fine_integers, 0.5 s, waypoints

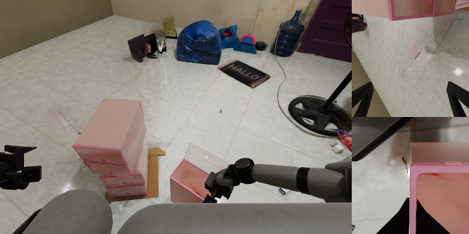R 340 -102 287, -8 6 -100, 57 82 0, 5. L 371 557 514, 74 -9 -66, -66 7 -75, 89. Base. Camera 65 60 1047, 69 0 -72, 0 -100 -1
33996,-10193,28670,-9120,-29080,-478,488,37055,55737,51425,-16393,18312,-8266,8936,0,0,0

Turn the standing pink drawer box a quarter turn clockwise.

33374,-8368,30031,-13163,-27808,-636,0,37065,55711,51422,-16390,18318,-8267,9000,-15,22,-2
